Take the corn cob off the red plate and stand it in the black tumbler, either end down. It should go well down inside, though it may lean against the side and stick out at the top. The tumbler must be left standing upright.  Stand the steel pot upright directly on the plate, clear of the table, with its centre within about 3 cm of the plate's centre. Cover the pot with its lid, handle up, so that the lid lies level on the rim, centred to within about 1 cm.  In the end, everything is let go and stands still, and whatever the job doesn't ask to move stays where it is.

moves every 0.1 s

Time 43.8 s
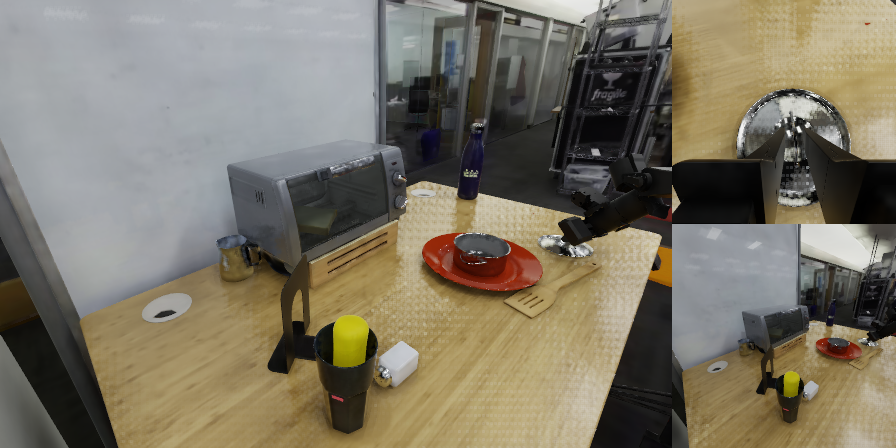C524 R642599436473577558591500542017

R501504501
R500504502
R500503501
hold
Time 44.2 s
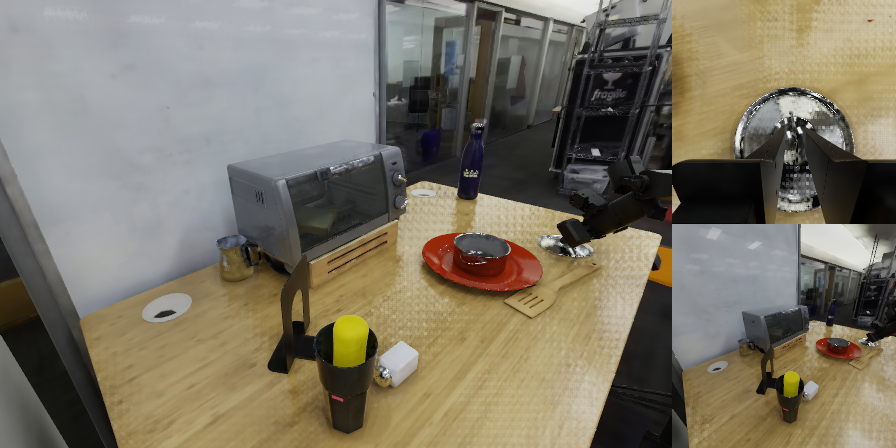C524 R642601437473577558591500542017

hold
hold
R501501500499500500483
R500501500499500500483
R500500500
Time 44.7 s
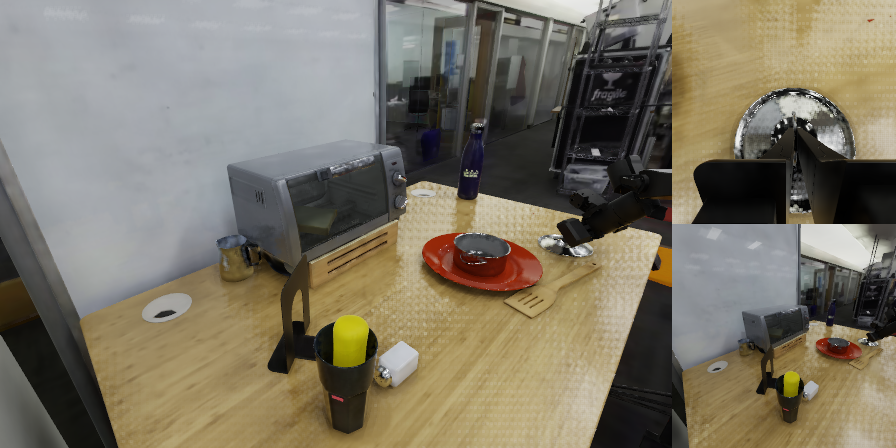C524 R642601437473577558591501542002

hold
hold
hold
R499494499
R500488499
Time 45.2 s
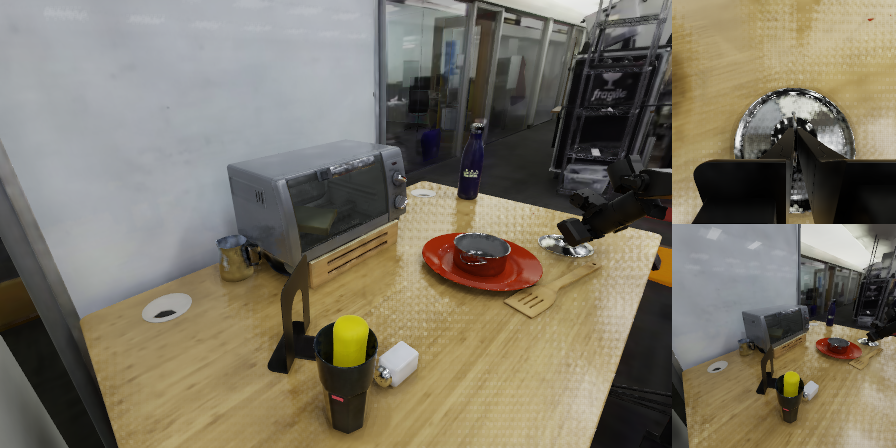C524 R642600436473577557591501542002

R499484499
R500483499
R500483499
R500489499
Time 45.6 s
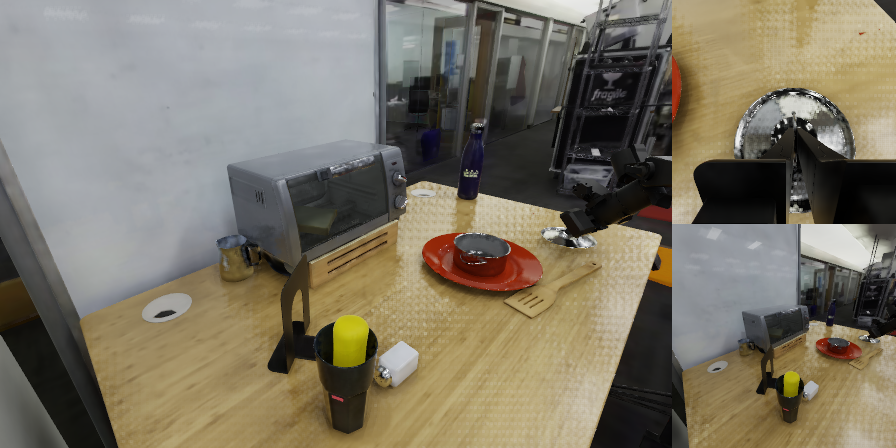C524 R642594436473577558591501542002

R500496499
hold
hold
R501498501
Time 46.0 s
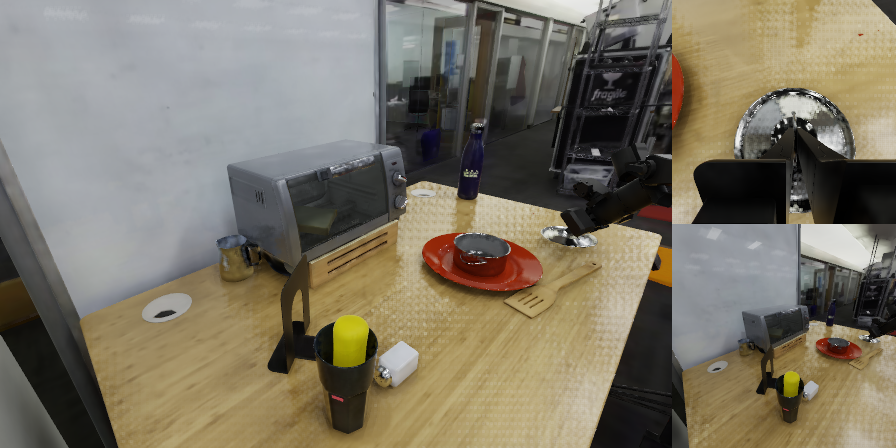C524 R642594436473577558591501542002

R501498501
hold
hold
hold
R487497497500498500499
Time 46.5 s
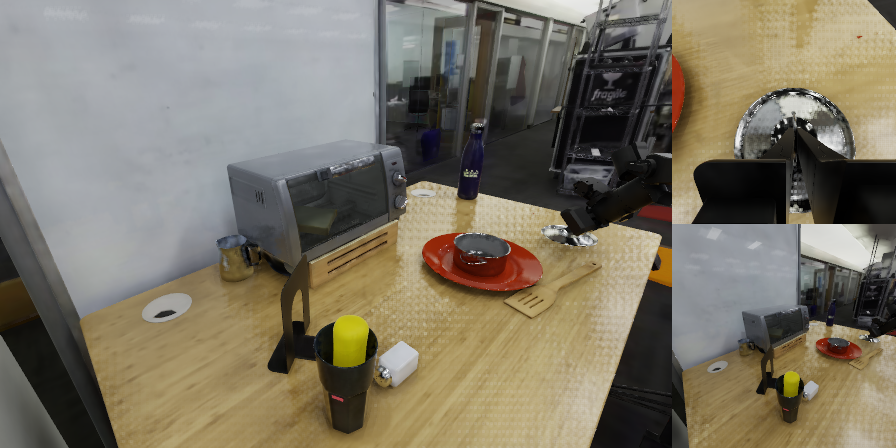C524 R642593436473577558591501542002

R454487489500494500499
R416476475501488500499
R393470459501483500499
R395473447500482500499
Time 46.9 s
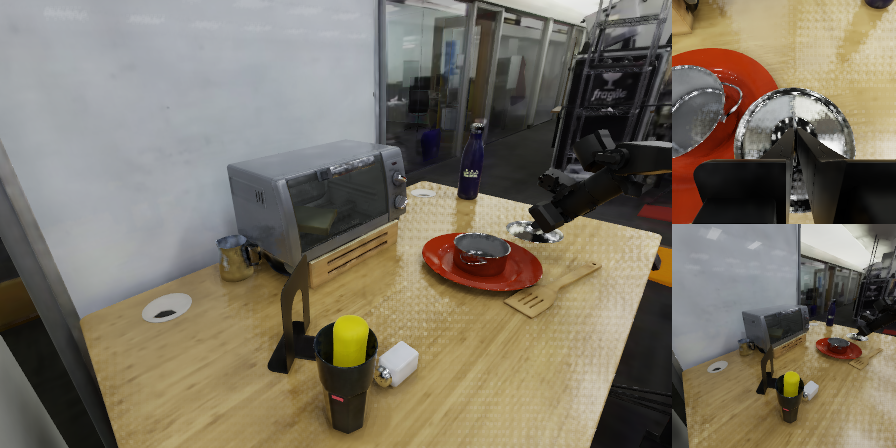C524 R608584424463577552582500558002

R415479447500484500499
R448487462500490501499
R481495483500496500499
R498499497
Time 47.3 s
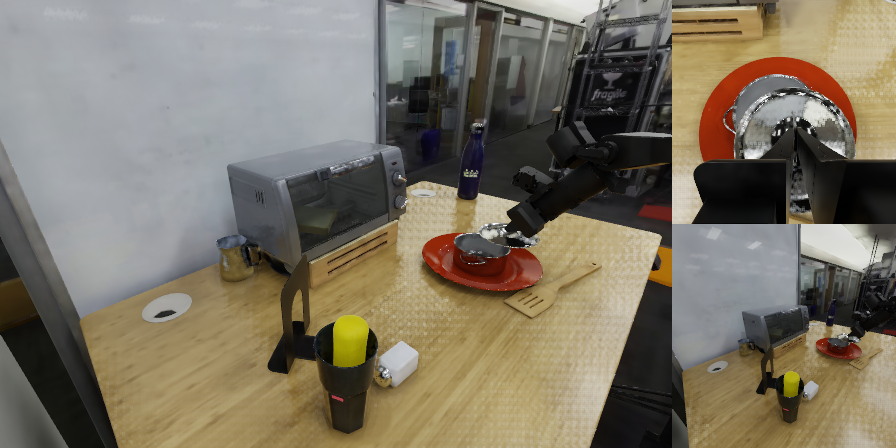C524 R590579411457577547574500567002

hold
hold
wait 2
R494500502
R489501504
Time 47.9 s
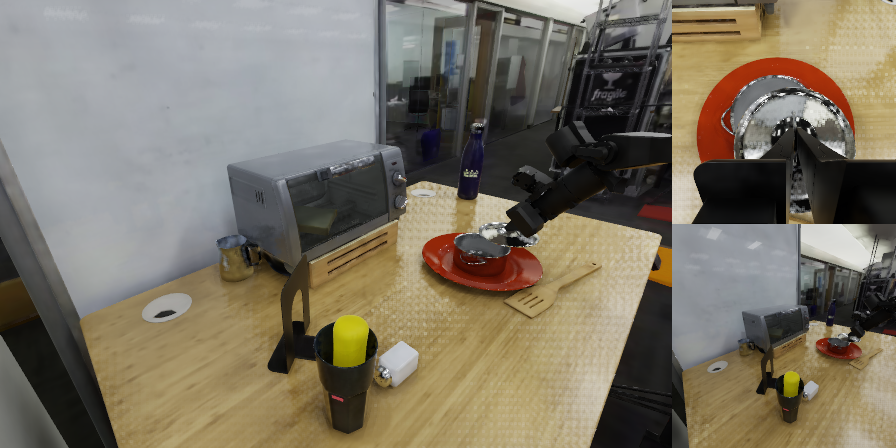C524 R589579412457577548574500567002

R486503505
R488502504
R489502504
R490501504
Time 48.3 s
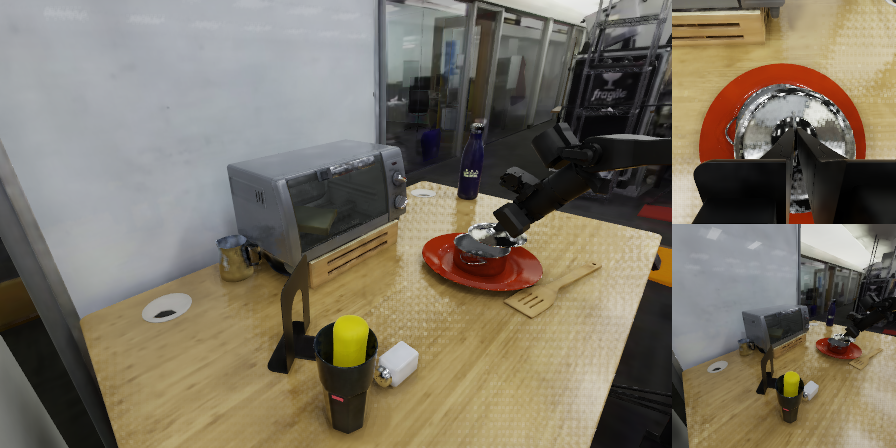C524 R584580413457577548574500567002

R491502503
R491502503
R492502503
R496500502
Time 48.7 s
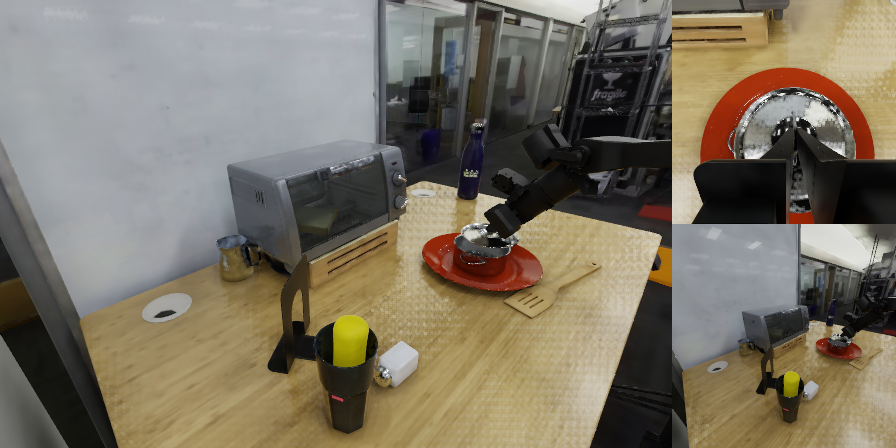C524 R581581414457577548574500567002

R497502501
R496503502500501501499
R495504502
R496504501
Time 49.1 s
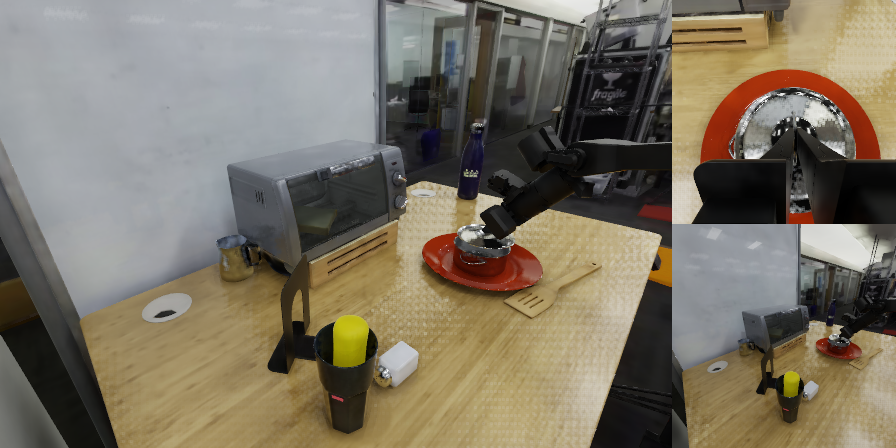C524 R579582415457576548575500566002

R496504501
R498504501
R500504501
R499504500
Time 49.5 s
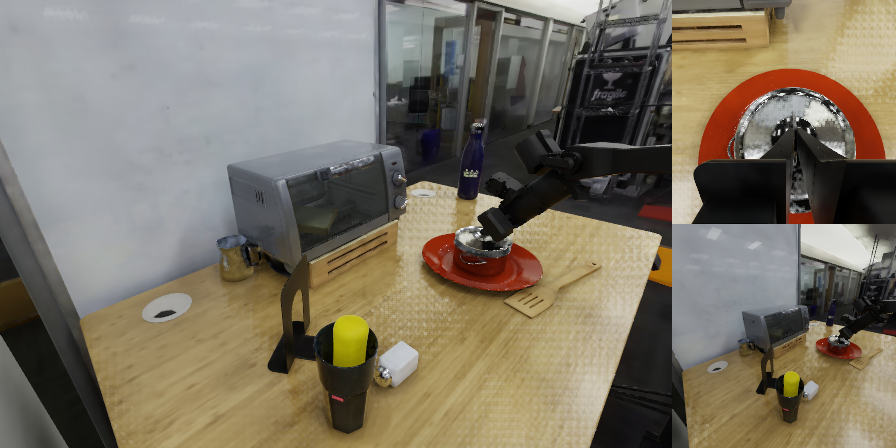C524 R579584415457576548575500567002

R500505500
R500505500
R500505500
R500505500
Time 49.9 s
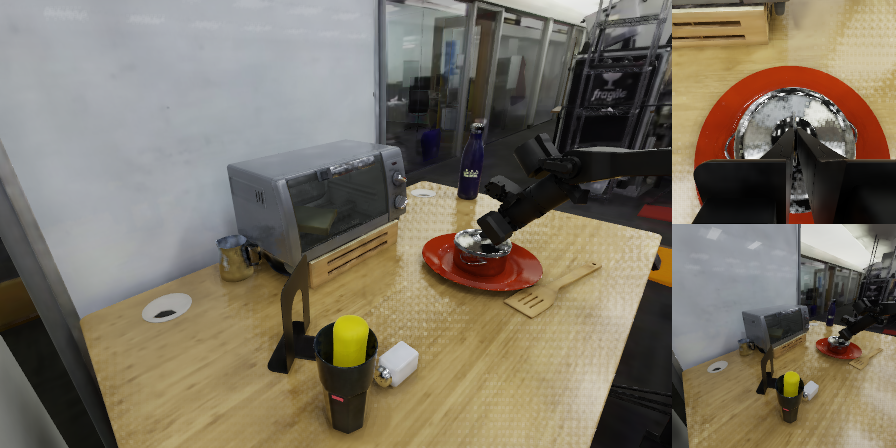C524 R579585415457576548575500567002

R500505500
R500505500
R500504500
hold
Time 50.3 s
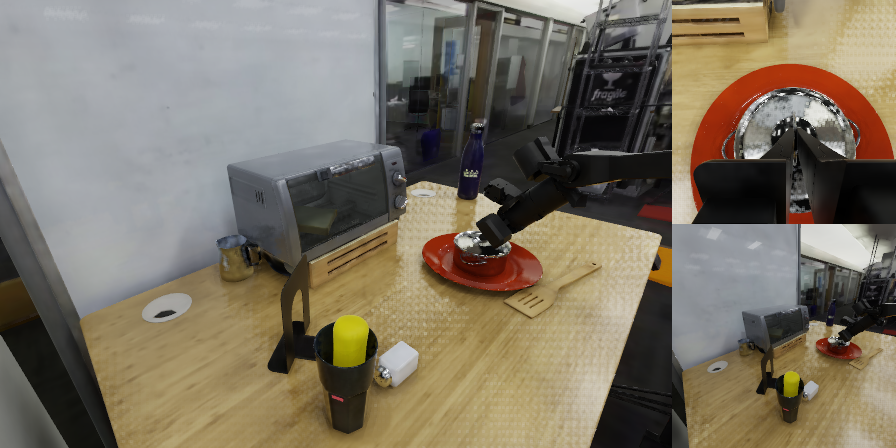C524 R579587416457576548575500567002

hold
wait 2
R500501500500500500519
R500501500500500500519
R500500500500500500516
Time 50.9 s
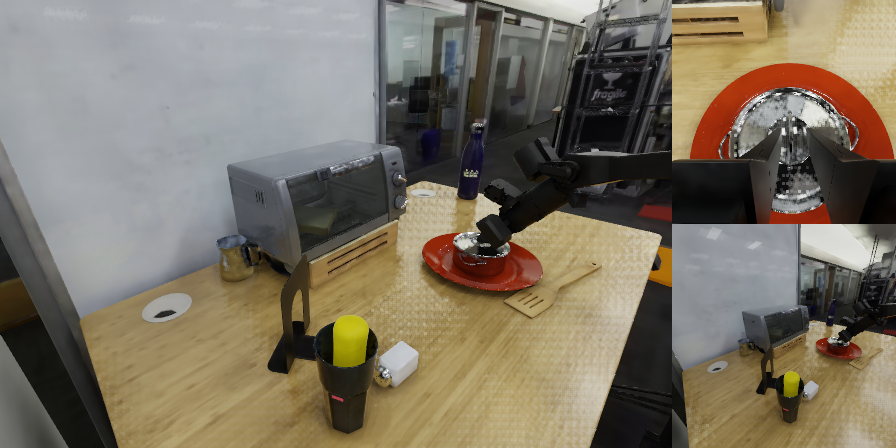C524 R579587416457576548575500566022

hold
hold
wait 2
R501494498
R503489496
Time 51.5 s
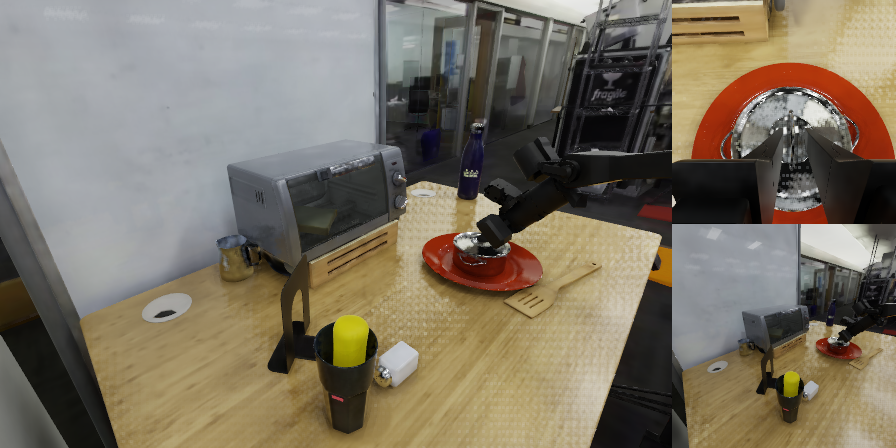C524 R579586415457577548575500566020

R503486495
R503485496
R504485496
R503490497
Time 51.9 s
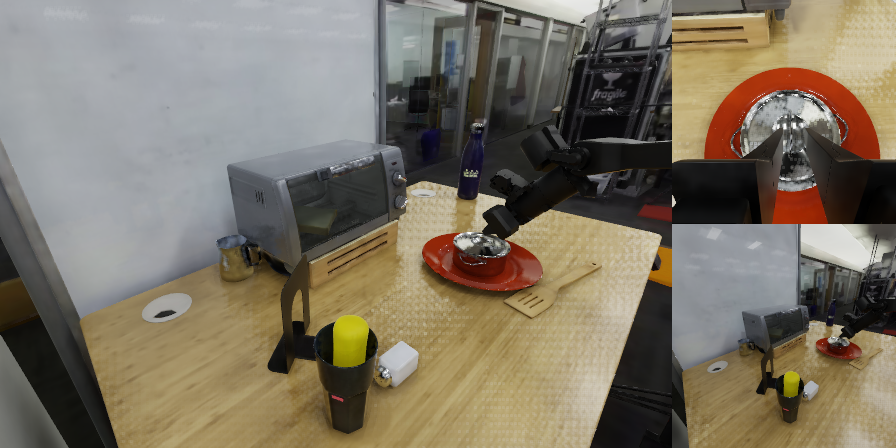C524 R580581413457576548575501566020

R502489497
R503488496
R503486495
R503485495
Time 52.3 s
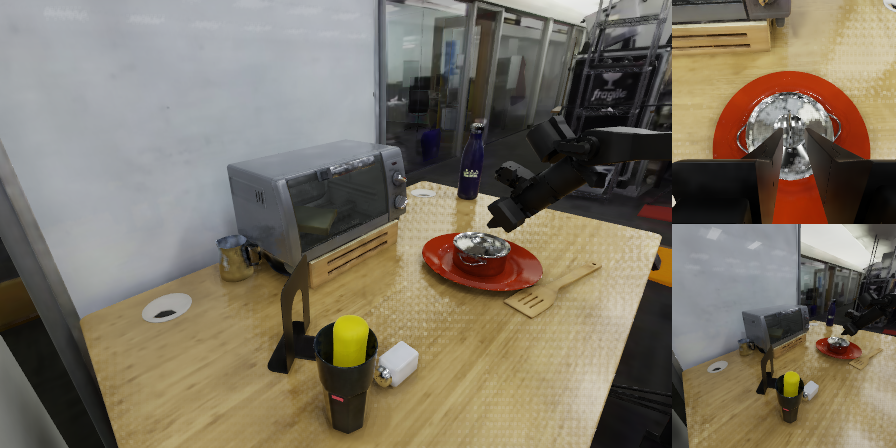C524 R582576412457576548575501566020

R504485495
R502489497
R500495499
hold
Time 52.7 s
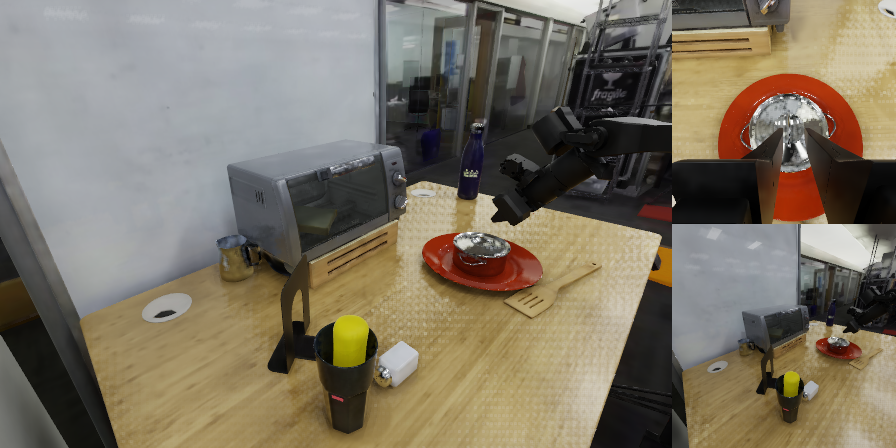C524 R582573411457576548575500566020

hold
hold
hold
hold
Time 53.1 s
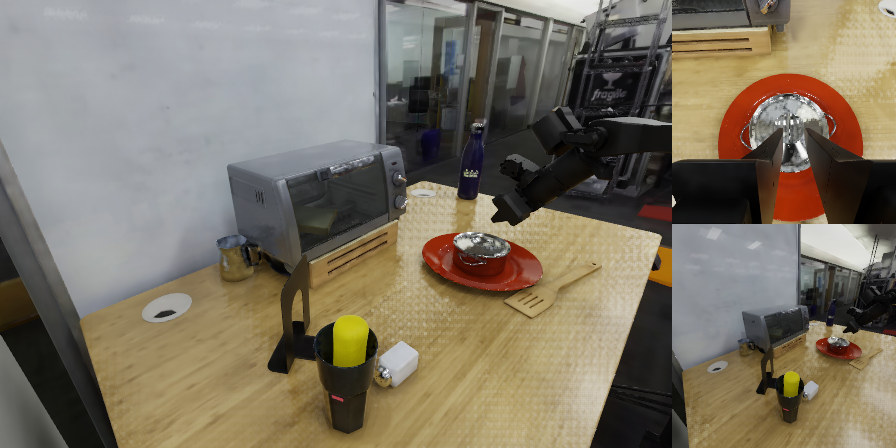C524 R582573411457576548575500566020

hold
hold
hold
hold
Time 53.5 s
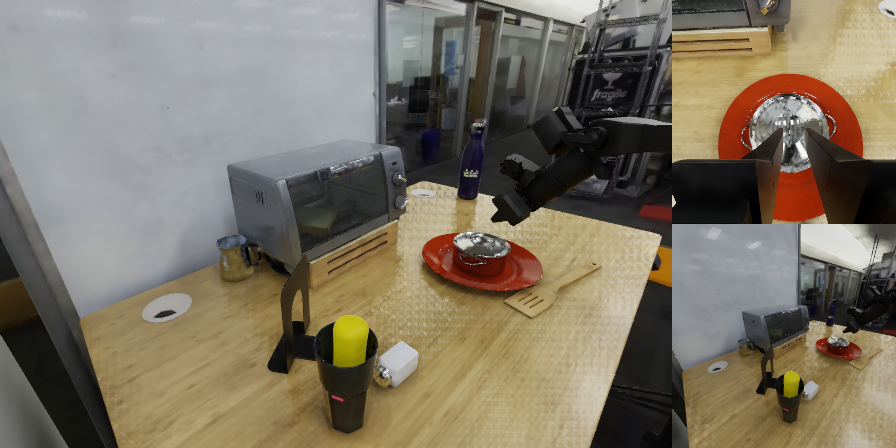C524 R582573411457576548575501566020

hold
hold
hold
hold
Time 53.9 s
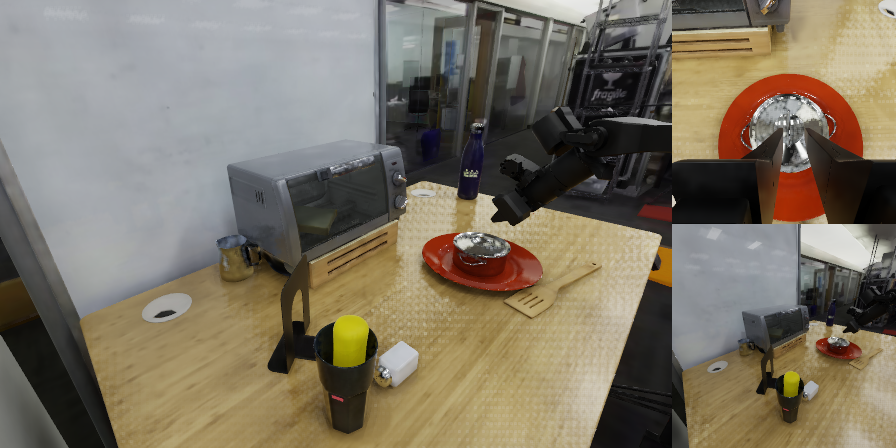C524 R582573411457576548575501566020

done
